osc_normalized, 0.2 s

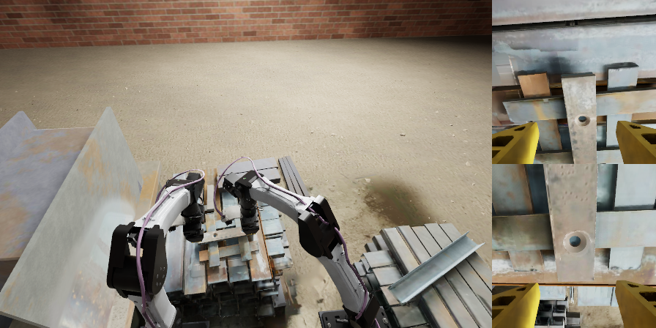R 335 29 76, -1 1 -100, 99 12 -1, 59. L 307 217 103, 0 -2 -100, 100 6 0, 59. Camera -110 63 858, 70 -4 -71, -7 -100 -1

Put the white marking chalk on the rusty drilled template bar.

[0.034, 0.003, 0.007, 0.028, -0.009, -0.114, -0.25, -0.071, 0.103, 0.115, -0.001, 0.013, -0.135, -0.25]
